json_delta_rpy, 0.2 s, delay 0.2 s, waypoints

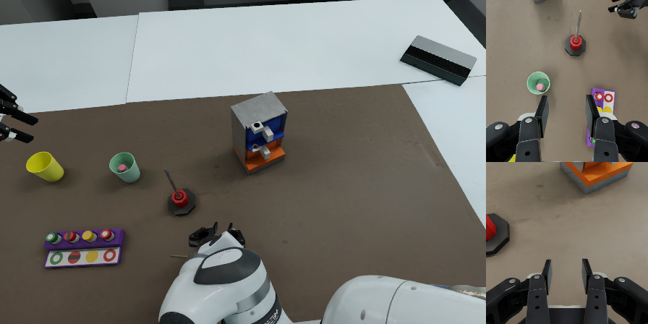R 372 28 92, 67 -18 -72, -21 -98 5, 38. L 512 380 393, 4 -49 -87, -100 -7 0, 42. Camera 145 -5 810, 51 -5 -86, -10 -99 0

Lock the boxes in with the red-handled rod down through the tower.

{"right": {"position": {"x": 46.6, "y": 116.6, "z": 0.2}, "rotation": {"roll": -5.8, "pitch": -30.8, "yaw": -8.4}}, "left": {"position": {"x": 0.6, "y": 0.1, "z": -0.4}, "rotation": {"roll": 0.2, "pitch": 0.0, "yaw": -0.5}}}
